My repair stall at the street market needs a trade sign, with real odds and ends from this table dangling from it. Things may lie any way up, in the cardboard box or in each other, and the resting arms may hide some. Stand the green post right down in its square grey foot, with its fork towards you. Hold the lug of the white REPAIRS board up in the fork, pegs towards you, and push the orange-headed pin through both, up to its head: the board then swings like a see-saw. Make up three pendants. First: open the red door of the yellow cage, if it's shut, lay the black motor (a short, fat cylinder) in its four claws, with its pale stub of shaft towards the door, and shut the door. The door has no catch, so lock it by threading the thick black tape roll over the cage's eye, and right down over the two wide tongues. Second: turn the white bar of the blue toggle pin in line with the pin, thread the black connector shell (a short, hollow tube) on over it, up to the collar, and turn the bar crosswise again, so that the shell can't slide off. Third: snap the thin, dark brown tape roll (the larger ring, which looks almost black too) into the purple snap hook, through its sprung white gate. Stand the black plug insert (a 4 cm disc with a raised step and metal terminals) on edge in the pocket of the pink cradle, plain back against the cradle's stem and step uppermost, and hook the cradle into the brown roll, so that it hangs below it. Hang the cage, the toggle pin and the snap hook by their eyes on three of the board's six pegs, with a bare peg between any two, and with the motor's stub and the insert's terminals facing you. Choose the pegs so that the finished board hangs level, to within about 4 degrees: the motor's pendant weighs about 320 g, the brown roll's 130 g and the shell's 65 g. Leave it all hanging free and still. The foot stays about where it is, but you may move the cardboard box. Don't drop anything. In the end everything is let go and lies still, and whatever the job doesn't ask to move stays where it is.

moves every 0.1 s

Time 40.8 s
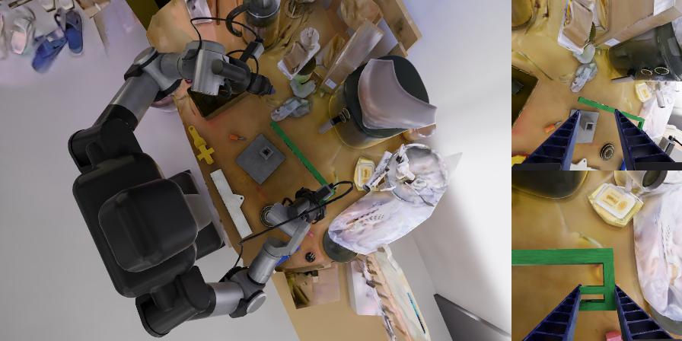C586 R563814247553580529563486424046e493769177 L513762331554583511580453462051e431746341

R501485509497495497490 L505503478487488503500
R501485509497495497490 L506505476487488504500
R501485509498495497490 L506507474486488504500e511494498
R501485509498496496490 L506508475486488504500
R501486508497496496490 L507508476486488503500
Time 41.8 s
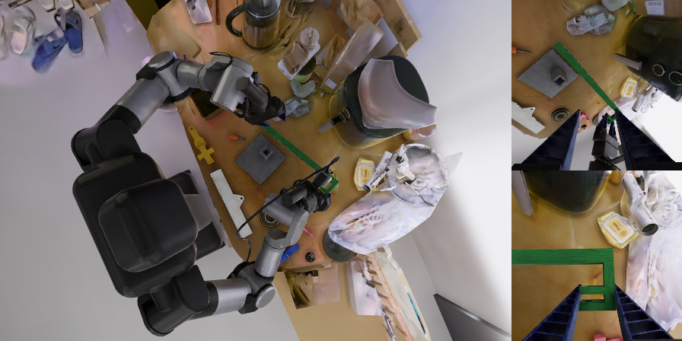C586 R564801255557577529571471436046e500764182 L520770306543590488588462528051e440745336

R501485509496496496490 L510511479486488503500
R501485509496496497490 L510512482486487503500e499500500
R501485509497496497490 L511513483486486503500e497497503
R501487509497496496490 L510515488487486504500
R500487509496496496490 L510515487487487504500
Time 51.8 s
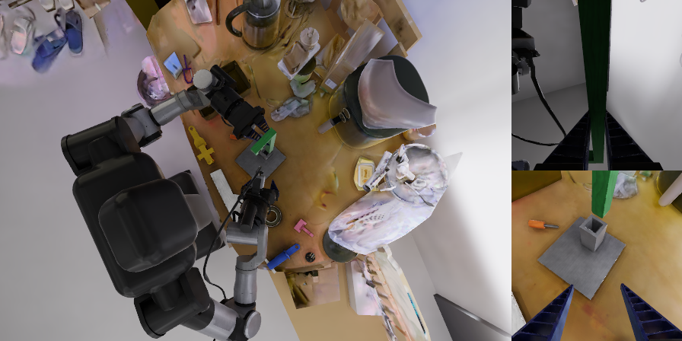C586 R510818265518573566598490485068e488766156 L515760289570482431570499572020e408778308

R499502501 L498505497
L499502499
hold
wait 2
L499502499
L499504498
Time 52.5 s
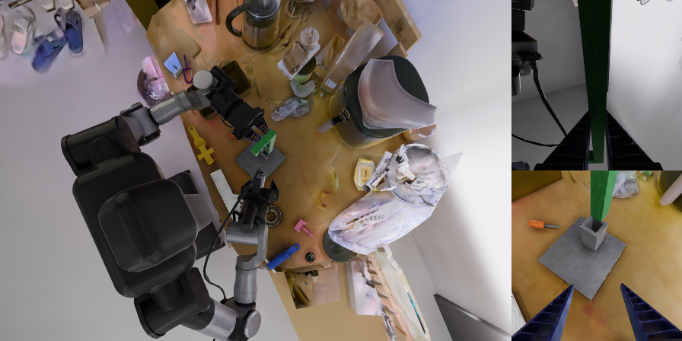C586 R509819265517573566598490485068e487766157 L514761289570482431570499572020e407778309

L499508498501500502490
L499510498
L499510499
L499511499e495498505
L499512498e495498505
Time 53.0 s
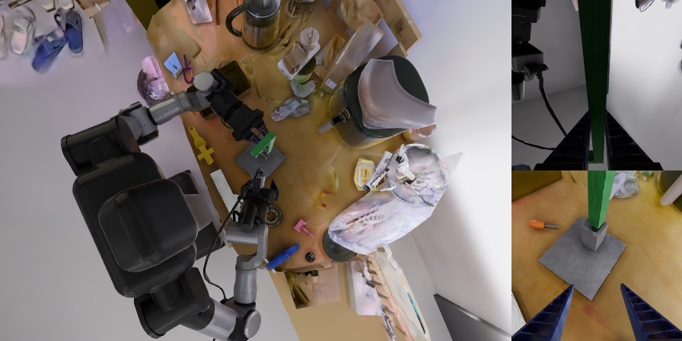C586 R509819265517573566598490485068e487766157 L514765288571484431570499572020e406778309

L500515499
L500519499
L500522500
L501514500
L501511499
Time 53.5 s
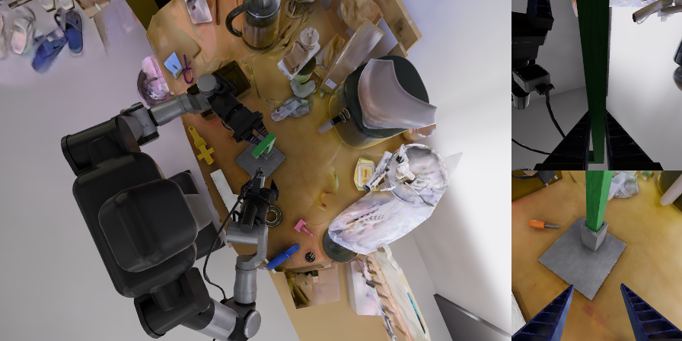C586 R509819265517573566598490485068e487766157 L514774289571485431570500572020e407778309

L500512498
L500513499e499499503
L500509499e499498505
L500509499
L501507500
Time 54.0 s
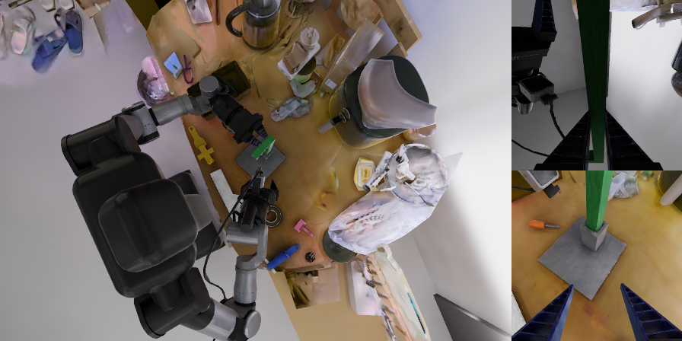C586 R509819265517573566598490485068e487766157 L514779288571484431570500572020e408778310

L500506499
L500505499
L500503499
L500503499
L500504499
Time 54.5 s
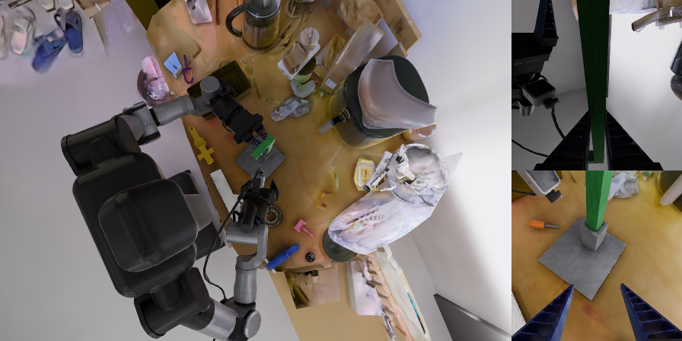C586 R509819265517573566598490485068e487766157 L514781288571484431570500572020e408778310

L500503499e498499504
L501502499e497499504
L500503499
L500502500
L500502500
L500502500
L500502500
L500502500
L500502500
L500502500
L500502500
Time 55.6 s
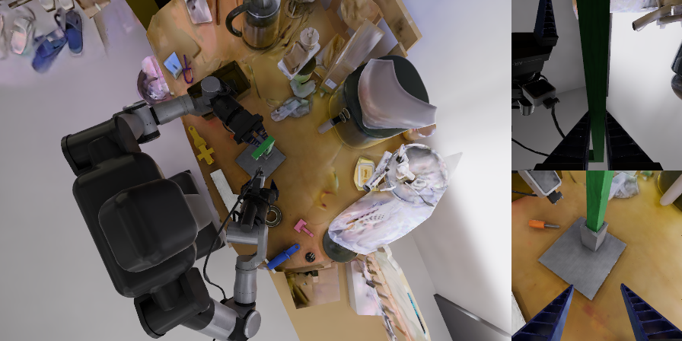C586 R509819265517573566598490485068e487766157 L514781288570484431570500571020e408777311

R498500500500500500522 L500502500500499501530
R496501500500499500522 L500502500500499501530
R490501501499496501512 L499500499500500500524
R486501502499495500500 L500498499500501500506
R485501503500493500500 L495496503
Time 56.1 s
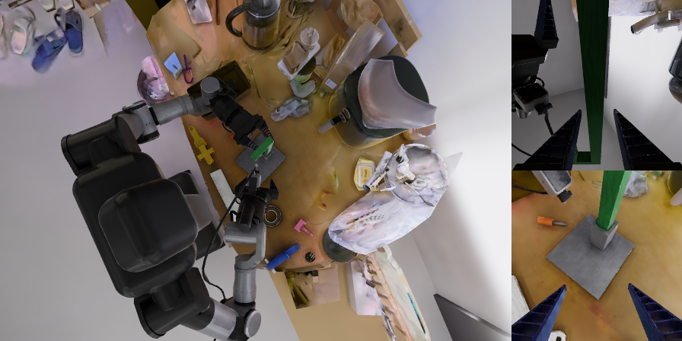C586 R505820266513574566599491491089e488766157 L514783289571485431569501572048e407777311

R481501504500492500500 L491494507
R483500504500492500500 L486491515501500499500
R482499506500492500500 L482488520503500499500
R484498508500492500500 L483487524508500500500
R483497509499492501500 L485487524512500500500
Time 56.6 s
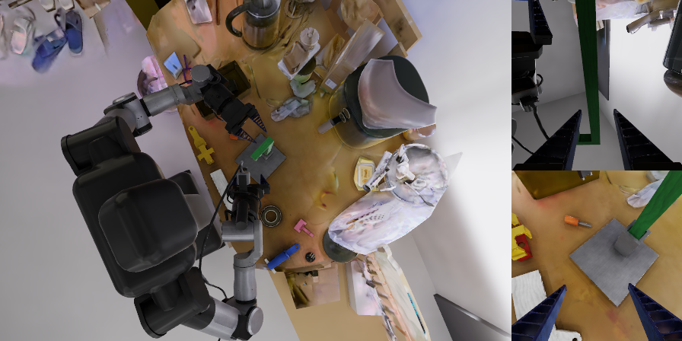C586 R495820269503574567600492505089e490765159 L507779298571492430570496572048e401774317

R484497510499492501500 L488490524516500500500
R484497510500492501500 L490494524518501501500
R485497509500492501500 L488499524519501500500
R485497509499492501500 L485503523519502500500
R485497510499492501500 L480508522519502501500
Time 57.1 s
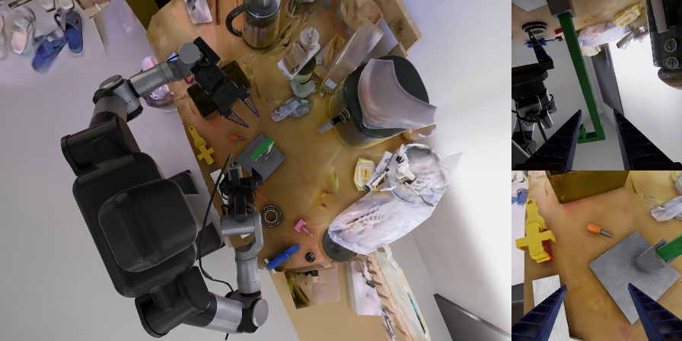C586 R487819274491575566598494520089e493765164 L500779311570517431571474565048e395765328

R484498510499492502500 L479509524519502501500
R484498509499492502500 L477509523519503501500
R484498509500492501500 L477508523519504501500
R483497509500493501500 L476508521519504501500
R481497509499493502500 L475508521519504501500
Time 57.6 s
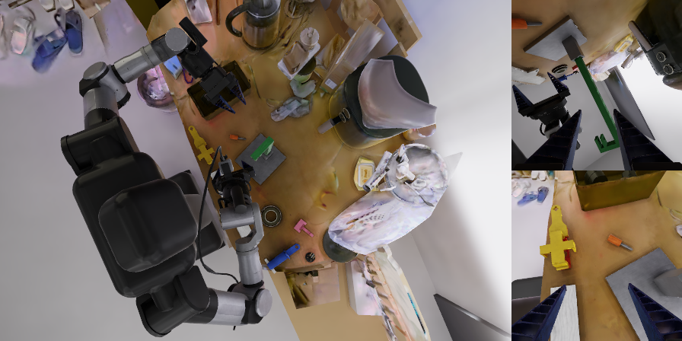C586 R477817278479575563594498533089e496765171 L488785323566542438575455549048e387756335

R480497510499492502500 L474506520518504502500
R480498509499492501500 L474505520518504502500
R479500508499493501500 L473505519519505501500
R478502507499494500500 L471505518519505501500
R480504505499495500500 L473505517517505502500
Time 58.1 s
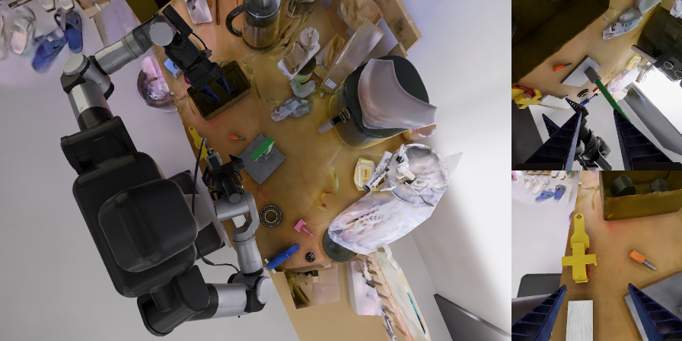C586 R466817283470575559589501545089e497767179 L475789335560563451579444525048e378748337

R483504504499496500500 L477505515514504502500
R488504503 L482504511511504502500e491495497
R491504502499498499500 L485504508508503502500
R493504501 L489503506506503501500
R495504501 L490503505505502501500
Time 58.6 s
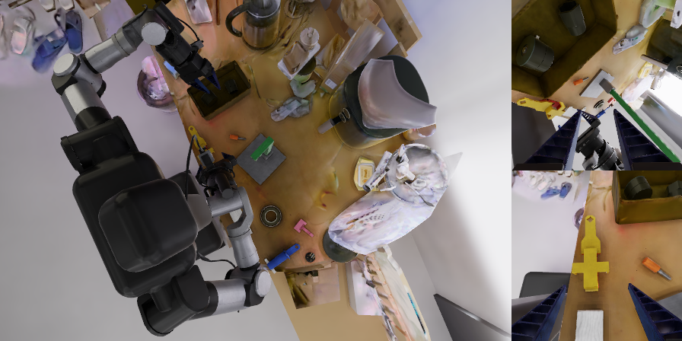C586 R460819284468576557588501548089e495768182 L467792341556573460582443511048e374745337

R495503500500499499500 L492502505504502501500
R496502500 L494502503504502501500
R497501500 L495501502503501500500
R497502500 L495500502502501500500
R497502500 L496501503502501500500
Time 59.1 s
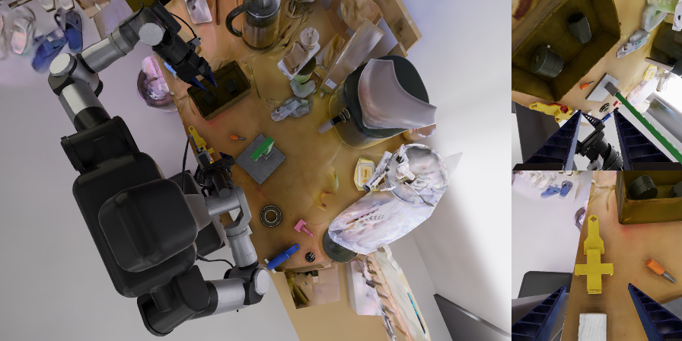C586 R458820284468576557587500549089e494769183 L464793343554575463582444506048e372743336

R497502500499499500500 L496502502502502501500
R498501500 L496502502
L498501500
hold
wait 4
R498506504
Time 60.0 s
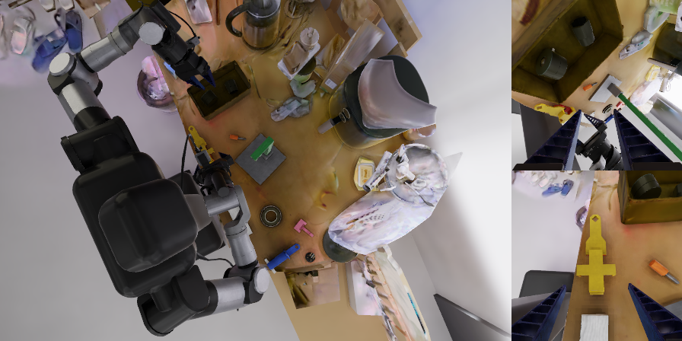C586 R457821284468577556587500550089e494769184 L463793344553577464583445504048e372743337

R495511508
R494513509
R494512507
R495511506
R497509505
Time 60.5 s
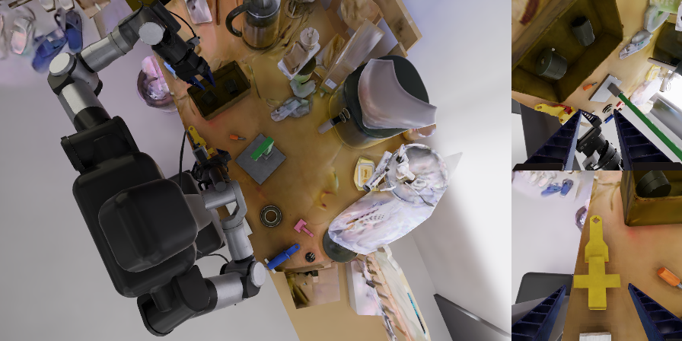C586 R455826288468577556587500550089e491771188 L463793343553577463583445504048e372743337

R498507504
R498505502
R498505502
R498505503
R498506504
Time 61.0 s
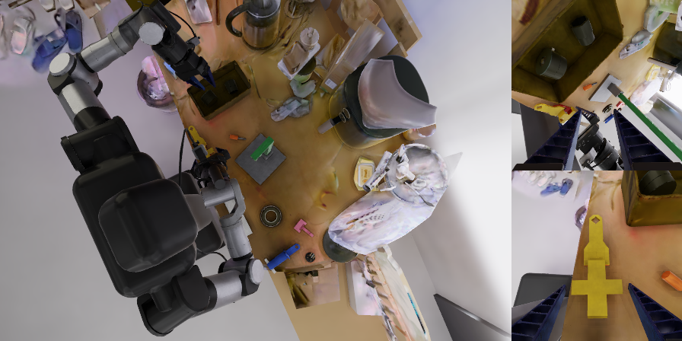C586 R454829290468577556587500550089e490771189 L463793343553576463583445504048e372743337

R498505503
R499503501
Re504498500
Re504498500
R502501499
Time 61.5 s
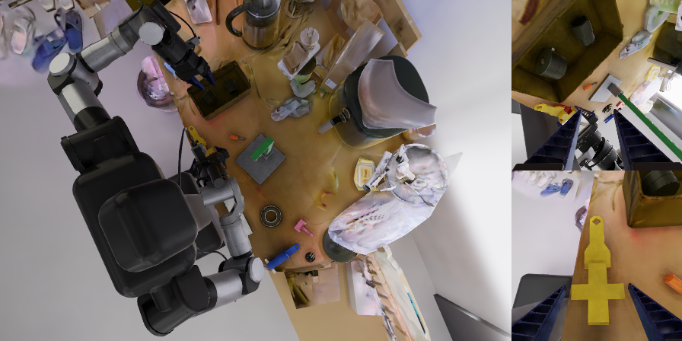C586 R453830291468576556587500550089e490771190 L463793343553576463583445504048e372743337

R502501499
hold
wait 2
R501501500500500500460
R501500500500500500460
R500500500500500500460
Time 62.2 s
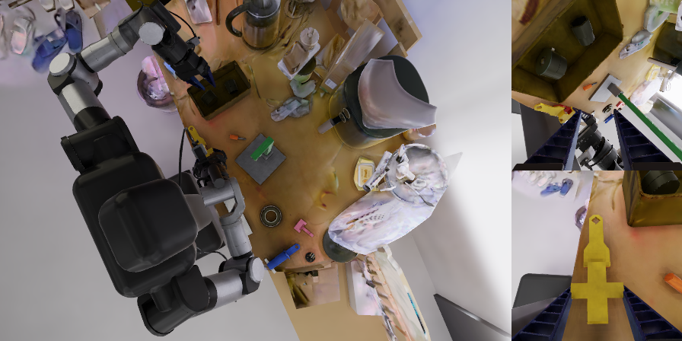C586 R453830291468576556587500550065e490771190 L463793343553576463583445504048e372743336

R500500500500500500460
R500500500500500500460
R500500500500500500460
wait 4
R500497500 L499500499
R500494500 L498501497500500499500
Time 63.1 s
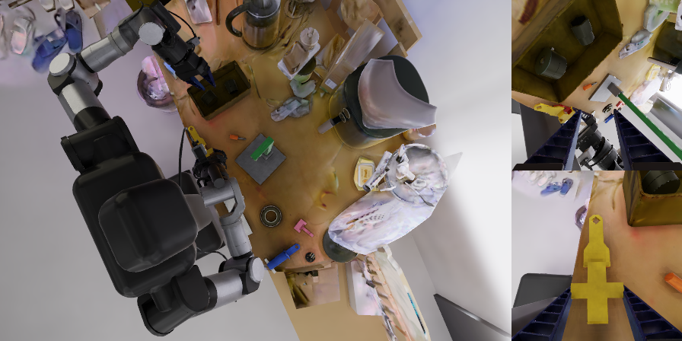C586 R453829291467577555587501550066e491771190 L463793343553576463583444504048e372743336

R500485500 L496504494500501498500
R501479500502500500490 L494506491499502497500
R500472502505500502490 L493506488499502496500
R500470501507500504490 L492506487498502496500
R500469501510500506490 L492504487498502495500
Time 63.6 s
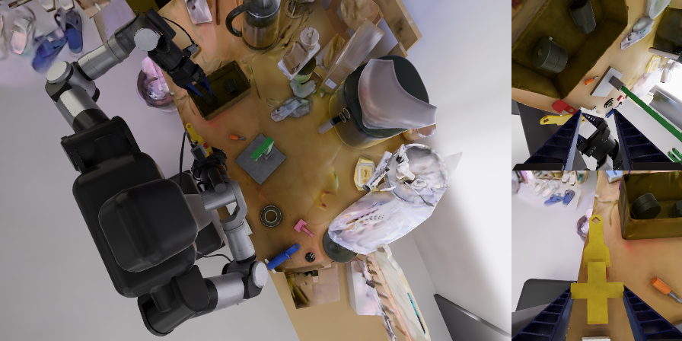C586 R453817291465571561586500550066e493770187 L460796337557572459579439502048e368747331

R500469501513500507490 L492503488498502495500
R500469501514501508490 L492501488498502495500
R500470500514501508490 L493499489498502495500
R499473499511500509490 L493497490498501494500
R499477498508500510490 L494496491498501494500
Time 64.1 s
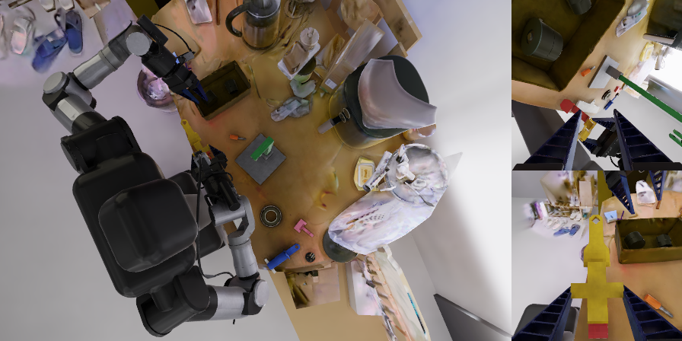C586 R453803291455550574586502551066e494768175 L456795331562564455572431502048e364750324

R499485496504501512490 L494494492498501495500
R498492493499502514490 L495492492498500495500
R499498491494502516490 L495492492499500494500
R499500491492501517490 L495491492499500494500
R500500491492501516490 L495490494499499494500
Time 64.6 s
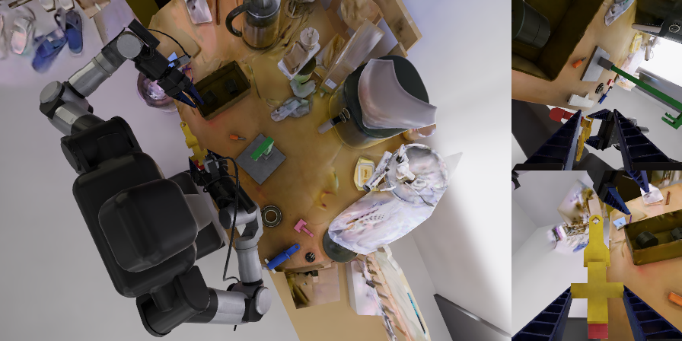C586 R450799287444540573583530548066e496766171 L454791327569555452564423503048e360752318

R500499491492501516490 L495490494500499494500
R499498491492502517490 L496490494501498494500
R500498491492502517490 L496489495501498494500
R500496492493502517490 L497489496501498494500
R502495493493502517490 L497490497502498495500
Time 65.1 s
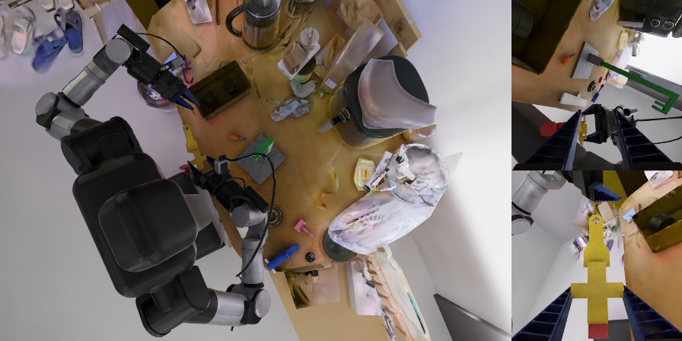C586 R449797282434530569569560540066e495766169 L452785324575548455555417504048e357753311

R502494493493502517490 L498490496502498495500
R502492495493502517490 L499490496502498494500
R502491496493503518490 L501491494503498494500
R503490496493503518490 L502492493503498495500
R505490496493503518490 L503492491502499495500
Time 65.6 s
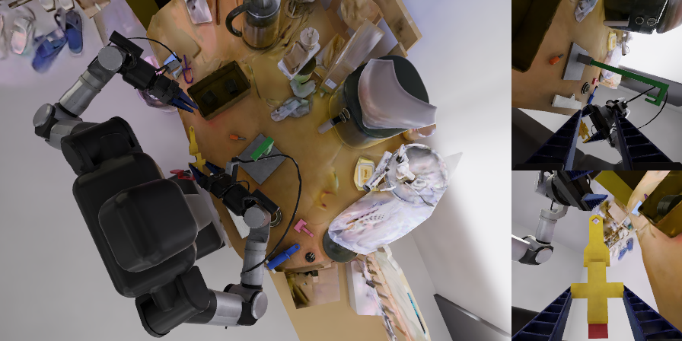C586 R450792279429516569547584528066e492768169 L453780320581541459546411502048e355755303

R506489497494503518490 L504493490502499494500e502508483
R507489498494503518490 L505494488503499494500e502509482
R508488498494503518490 L506494486503500494500
R510487499495504518490 L507494486502500495500
R510488499495504518490 L508496485502500495500
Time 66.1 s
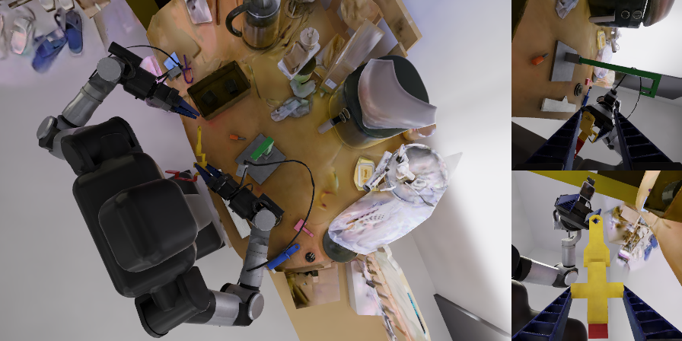C586 R454786278431500572518597517066e490769168 L456777314585534461536407498048e356759295

R512488500495504518490 L509496484502501495500
R514487500495504518490 L509497483502501495500
R514488500495504517490 L508497485502501496500
R512491501496504514490 L507498487501500497500
R510493501497503511490 L506499490501500497500
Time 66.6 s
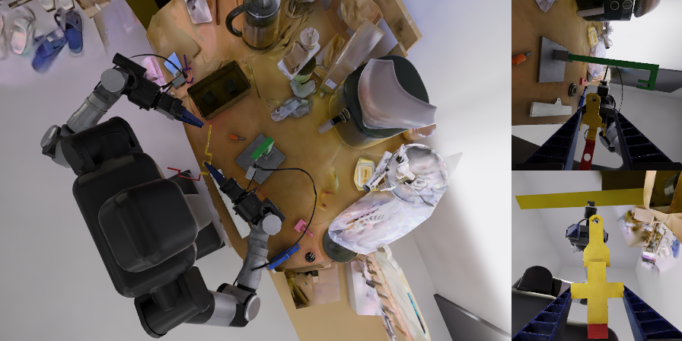C586 R461780278438487577490599509066e487770167 L460775306587528460529404495048e357761289

R506496500499502506490 L503500495
R505496500499501505490 L502500497e495495501
R505495500499501506490 L502500496500500499500e494494501
R506495500499502506490 L502500494
R505496500499502505490 L502500495501500499500
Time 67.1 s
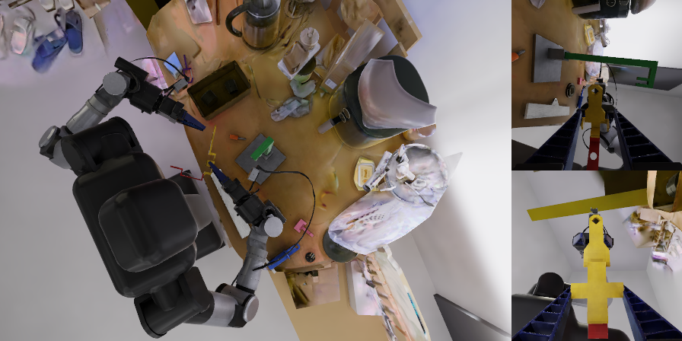C586 R464778278441483579481598507066e486771167 L461774303588526460526404494048e356760288

R505497500499501504490 L502500496
R505497501499501505490 L502500497
R505497501499501505490e494503501 L502500497500500499500e495495503
R503498500 L502500498e495495503
hold
